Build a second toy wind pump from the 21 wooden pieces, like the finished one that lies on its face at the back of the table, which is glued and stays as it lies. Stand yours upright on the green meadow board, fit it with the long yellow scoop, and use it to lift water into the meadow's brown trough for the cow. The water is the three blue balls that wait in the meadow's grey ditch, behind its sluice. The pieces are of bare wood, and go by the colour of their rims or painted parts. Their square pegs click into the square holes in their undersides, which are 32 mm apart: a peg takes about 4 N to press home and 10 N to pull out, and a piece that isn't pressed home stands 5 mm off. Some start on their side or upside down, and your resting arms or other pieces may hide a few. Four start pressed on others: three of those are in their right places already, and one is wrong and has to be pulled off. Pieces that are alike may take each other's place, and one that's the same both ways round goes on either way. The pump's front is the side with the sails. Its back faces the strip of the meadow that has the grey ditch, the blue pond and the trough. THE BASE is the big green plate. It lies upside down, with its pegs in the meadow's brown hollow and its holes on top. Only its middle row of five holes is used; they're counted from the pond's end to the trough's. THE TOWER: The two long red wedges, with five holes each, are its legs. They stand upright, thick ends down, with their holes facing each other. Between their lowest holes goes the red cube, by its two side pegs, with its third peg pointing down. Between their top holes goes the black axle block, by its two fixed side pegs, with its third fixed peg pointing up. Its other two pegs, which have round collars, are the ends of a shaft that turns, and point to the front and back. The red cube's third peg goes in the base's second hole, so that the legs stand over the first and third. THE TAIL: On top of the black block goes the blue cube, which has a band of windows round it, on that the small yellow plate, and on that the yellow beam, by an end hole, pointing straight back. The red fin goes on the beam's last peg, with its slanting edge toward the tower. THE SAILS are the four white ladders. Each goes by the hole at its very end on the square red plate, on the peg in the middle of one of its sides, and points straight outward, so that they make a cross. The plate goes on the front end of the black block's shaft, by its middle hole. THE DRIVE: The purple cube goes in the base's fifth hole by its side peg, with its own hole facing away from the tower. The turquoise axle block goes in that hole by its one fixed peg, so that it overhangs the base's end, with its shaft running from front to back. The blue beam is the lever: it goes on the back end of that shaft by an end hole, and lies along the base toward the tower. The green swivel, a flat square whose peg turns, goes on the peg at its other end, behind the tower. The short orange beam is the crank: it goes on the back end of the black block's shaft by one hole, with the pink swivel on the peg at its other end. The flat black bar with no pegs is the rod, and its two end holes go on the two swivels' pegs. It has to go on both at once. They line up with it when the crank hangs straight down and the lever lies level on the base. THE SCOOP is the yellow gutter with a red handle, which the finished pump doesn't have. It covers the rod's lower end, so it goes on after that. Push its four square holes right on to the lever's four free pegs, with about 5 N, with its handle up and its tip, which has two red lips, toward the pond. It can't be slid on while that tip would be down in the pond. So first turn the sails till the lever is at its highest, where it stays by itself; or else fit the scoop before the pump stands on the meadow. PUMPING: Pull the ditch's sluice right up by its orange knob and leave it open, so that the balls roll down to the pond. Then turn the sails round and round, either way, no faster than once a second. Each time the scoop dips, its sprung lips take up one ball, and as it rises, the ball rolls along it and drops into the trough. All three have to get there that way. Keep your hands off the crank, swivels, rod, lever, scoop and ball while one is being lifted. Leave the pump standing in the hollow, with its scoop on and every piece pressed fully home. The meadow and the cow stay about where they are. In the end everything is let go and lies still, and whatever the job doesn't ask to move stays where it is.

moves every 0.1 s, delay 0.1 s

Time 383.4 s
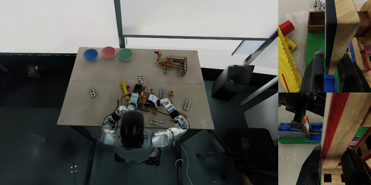C562 R513759367416550521526503596025e570729316 L500760381523551583596501472015e452751325

L495500502
L497500501
L498500501
hold
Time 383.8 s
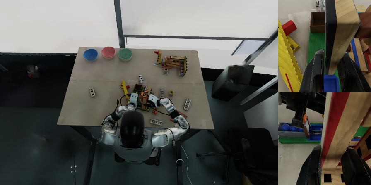C562 R513759367416550521526503596025e570729316 L499760381522551583597501474015e452751325

hold
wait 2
L500501499500500499490
L500502498
L501501499
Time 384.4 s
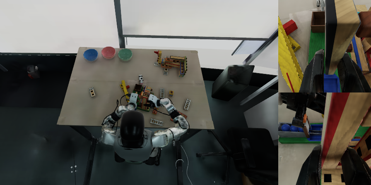C562 R513759367416550521526503596025e570729316 L499760381522551583597500474015e452751325

L504499499
L504499499
L504499499
L503499500
